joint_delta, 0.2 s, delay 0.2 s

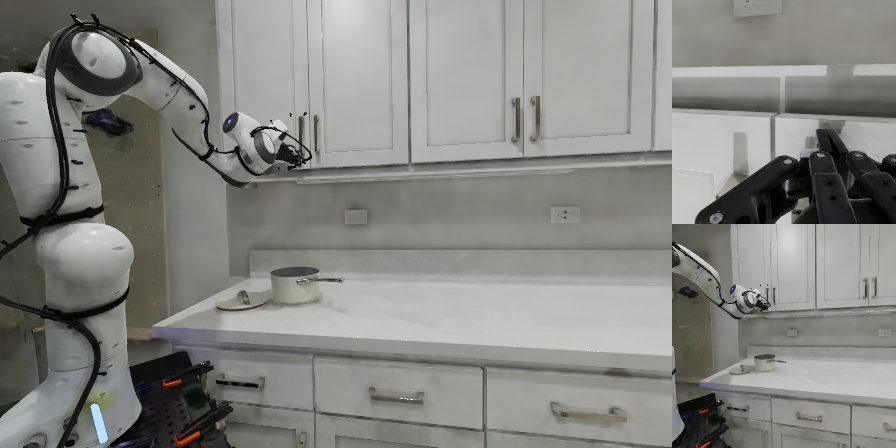R joints 15 -11 1 -127 -30 196 26, 620 262 546, 89 41 -20, -42 91 0, 0. Camera 58 -678 342, 62 78 -4, 78 -62 -2

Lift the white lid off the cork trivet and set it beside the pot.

R499496501497502499498501
